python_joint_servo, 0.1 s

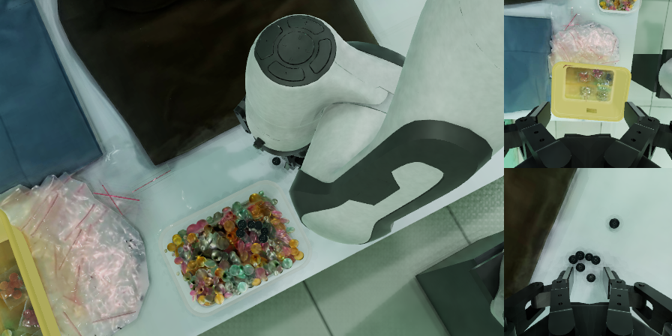R joints 30 13 5 -155 -6 169 61, 322 -76 25, 0 0 -100, -92 -40 0, 36. L joints 1 -41 -1 -154 -1 112 45, 324 308 313, -1 -1 -100, -100 -2 1, 85. Camera 138 66 854, 21 -12 -97, -48 -88 0
right.servo_j([0.525, 0.234, 0.081, -2.711, -0.098, 2.946, 1.072])
right.gripper.move(0.036)
left.servo_j([0.018, -0.717, -0.017, -2.692, -0.019, 1.959, 0.780])
left.gripper.move(0.085)

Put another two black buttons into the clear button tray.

right.servo_j([0.532, 0.253, 0.074, -2.697, -0.100, 2.950, 1.074])
